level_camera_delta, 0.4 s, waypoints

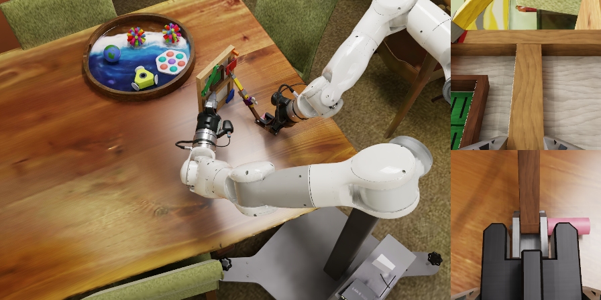R 153 1163 802, -39 87 32, 64 0 77, 46. L -45 1095 864, 15 -4 99, -2 100 4, 18. Camera 1204, 0 86 51, 100 0 0

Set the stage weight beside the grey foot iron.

R501505500500500500455 L500500500500500500482
